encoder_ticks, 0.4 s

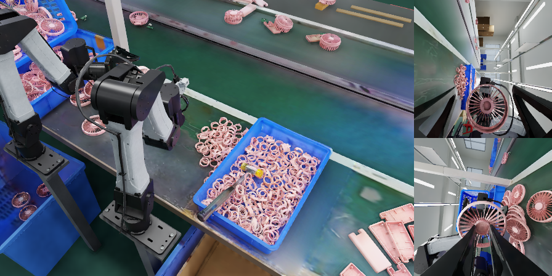R joints 15 100 23 79 -52 82, 309 10 170, 38 92 2, 15 -5 -99, 25. L joints 0 98 24 71 57 -90, 348 72 163, 55 -84 -3, 5 0 100, 97. Camera -215 -559 775, 55 36 -75, 55 -84 0
2218,3186,2307,2947,1452,2985,25,2052,3164,2321,2857,2698,1023,97

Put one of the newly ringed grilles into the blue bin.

2220,3189,2308,2948,1448,2987,14,2049,3174,2326,2874,2698,1022,98
